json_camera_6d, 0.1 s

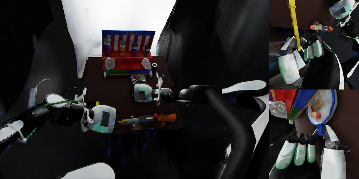R 27 -5 955, -17 30 94, 98 -4 19, 15, tips 46 92 67, 47 53 70, 21 76 6, 35 73 -11, 48 72 -25. L -142 144 712, -20 66 72, 97 5 22, 9, tips 31 -88 70, 31 -52 72, 20 -73 13, 36 -71 1, 49 -73 -16. Camera 800, 13 -54 -83
{"right": {"position": [0.027, -0.005, 0.955], "rotation": [-0.100, -0.951, 0.291, 0.980, -0.044, 0.193], "gripper": 0.015, "thumb": [0.046, 0.092, 0.067], "index": [0.047, 0.053, 0.070], "middle": [0.021, 0.076, 0.006], "ring": [0.035, 0.073, -0.011], "little": [0.048, 0.072, -0.025]}, "left": {"position": [-0.142, 0.144, 0.712], "rotation": [-0.113, -0.748, 0.654, 0.973, 0.049, 0.224], "gripper": 0.009, "thumb": [0.031, -0.088, 0.070], "index": [0.031, -0.052, 0.072], "middle": [0.020, -0.073, 0.013], "ring": [0.036, -0.071, 0.001], "little": [0.049, -0.073, -0.016]}}

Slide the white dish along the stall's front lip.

{"right": {"position": [0.036, -0.007, 0.958], "rotation": [-0.095, -0.953, 0.289, 0.982, -0.042, 0.182], "gripper": 0.000, "thumb": [0.046, 0.092, 0.067], "index": [0.047, 0.052, 0.070], "middle": [0.021, 0.076, 0.006], "ring": [0.035, 0.073, -0.011], "little": [0.048, 0.072, -0.025]}, "left": {"position": [-0.142, 0.144, 0.712], "rotation": [-0.113, -0.748, 0.654, 0.973, 0.048, 0.224], "gripper": 0.000, "thumb": [0.031, -0.089, 0.070], "index": [0.031, -0.051, 0.072], "middle": [0.020, -0.073, 0.013], "ring": [0.036, -0.071, 0.001], "little": [0.049, -0.073, -0.016]}}
